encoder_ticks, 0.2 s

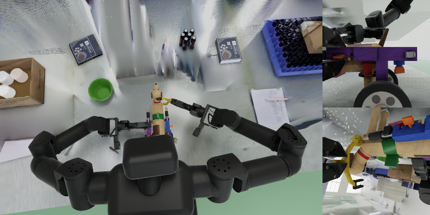R joints -54 -79 93 -116 46 -7 -23, 390 -112 199, 47 85 -23, -4 28 96, 12. L joints -40 55 -81 -93 -66 -33 43, 282 22 134, 1 -100 0, 4 0 -100, 23. Camera 43 -41 1224, 30 -1 -96, -4 -100 -1
1439,1146,3103,724,2573,1963,1792,12,1596,2678,1124,990,1297,1672,2538,23

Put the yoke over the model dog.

1449,1148,3110,735,2570,1958,1766,0,1596,2678,1124,990,1297,1672,2538,0
